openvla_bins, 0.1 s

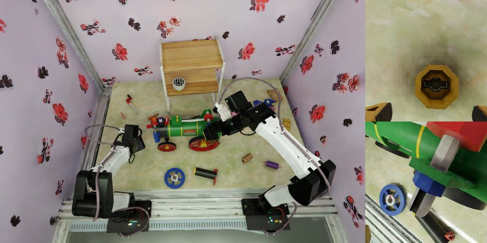R 138 46 826, -50 32 80, 79 -21 58, 93. L -258 125 1001, -20 8 98, 91 -36 21, 64. Camera 961, -2 -53 -85

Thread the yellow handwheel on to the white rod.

128 128 128 128 128 128 255 128 128 128 128 128 128 175
